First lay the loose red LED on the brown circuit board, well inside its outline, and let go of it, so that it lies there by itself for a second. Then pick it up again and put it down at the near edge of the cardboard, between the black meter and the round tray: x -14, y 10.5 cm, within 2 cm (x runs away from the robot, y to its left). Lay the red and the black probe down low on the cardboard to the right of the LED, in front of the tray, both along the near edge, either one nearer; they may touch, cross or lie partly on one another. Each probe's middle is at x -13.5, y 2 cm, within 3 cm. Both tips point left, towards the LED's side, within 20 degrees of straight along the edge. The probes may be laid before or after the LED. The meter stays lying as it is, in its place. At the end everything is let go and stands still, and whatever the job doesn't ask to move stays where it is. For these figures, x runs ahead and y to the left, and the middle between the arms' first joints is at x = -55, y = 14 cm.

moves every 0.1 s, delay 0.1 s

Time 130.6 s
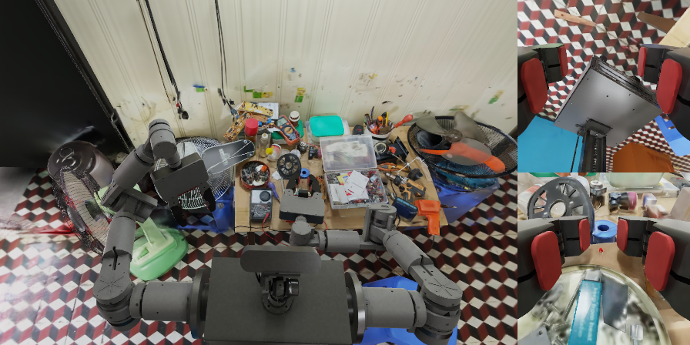C559 R551815434516543589599497484037e601755339 L437786377508598484588500547106e385717360

R500500500500500500510
R500500500500500500505
hold
R500500500500500500515
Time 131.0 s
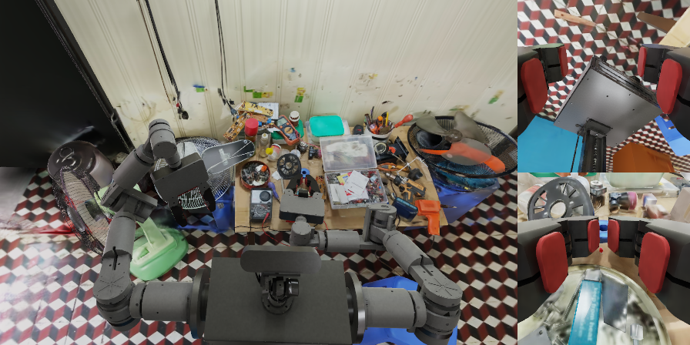C559 R551815434516543589599497484032e601755339 L437786377508598484588500547106e385717360

hold
hold
R500499500500500500517
hold
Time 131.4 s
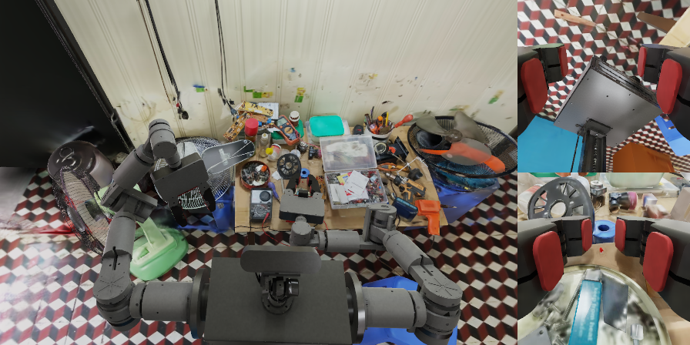C559 R551815434516543589599497484043e601755339 L437786377508598484588500547106e385717360

hold
R500500500500500500515
R500500500500500500510
hold
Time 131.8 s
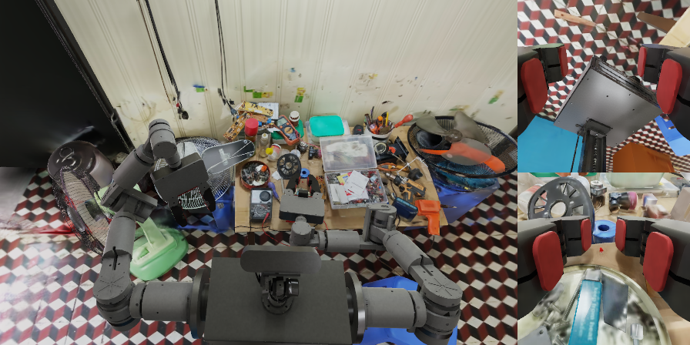C559 R551815434516543589599497484032e601755339 L437786377508598484588500547106e385717360

R500500500500500500516
hold
hold
R500500500500500500518
